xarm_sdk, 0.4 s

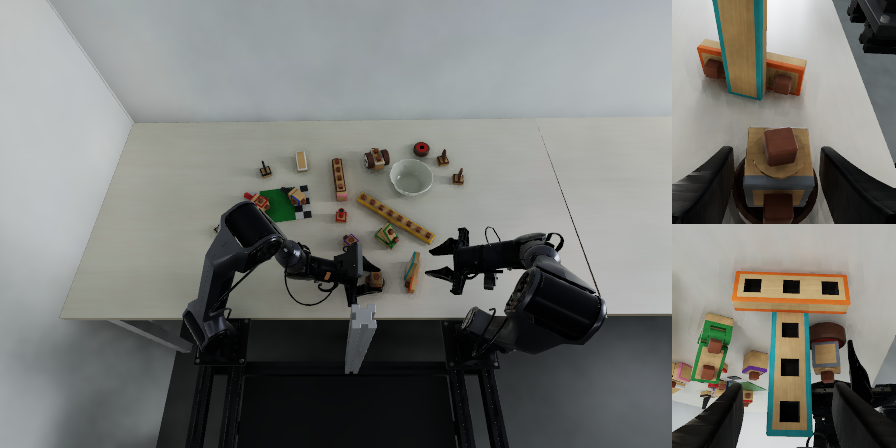R 172 -217 117, 18 67 -72, -97 25 -2, 51. L 156 -78 35, 0 -86 -51, -100 -1 1, 51. Camera -170 16 934, 48 1 -88, 2 -100 0
right.set_servo_cartesian([172.1, -217.4, 116.6, -178.6, 44.1, -103.4])
right.set_gripper_position(435)
left.set_servo_cartesian([155.9, -78.0, 34.9, 179.0, -59.1, -88.6])
left.set_gripper_position(434)

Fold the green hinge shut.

right.set_servo_cartesian([172.1, -217.3, 116.5, -178.7, 44.1, -103.4])
right.set_gripper_position(147)
left.set_servo_cartesian([155.7, -73.6, 40.3, 179.4, -59.7, -89.0])
left.set_gripper_position(438)
